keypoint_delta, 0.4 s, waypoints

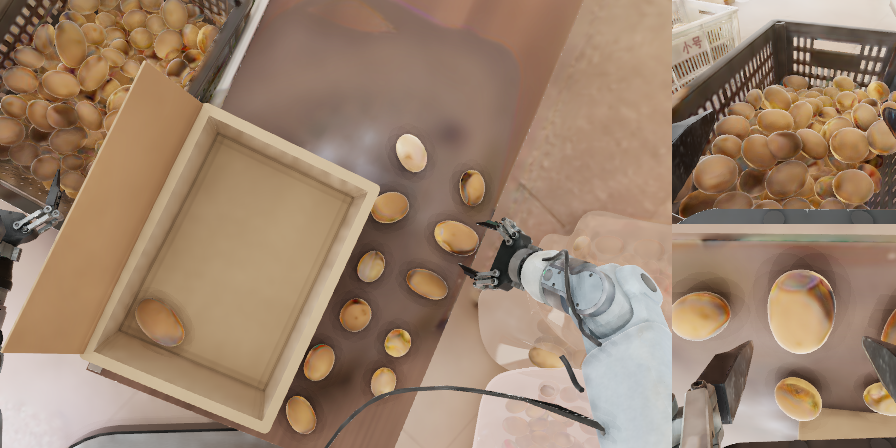R 344 930 -18, -29 93 23, -38 11 -92, 73. L -362 898 106, 16 27 95, 99 0 -17, 101. Camera 1000, 12 99 2, 99 -12 0

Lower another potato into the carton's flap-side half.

R500507501503499505500500496
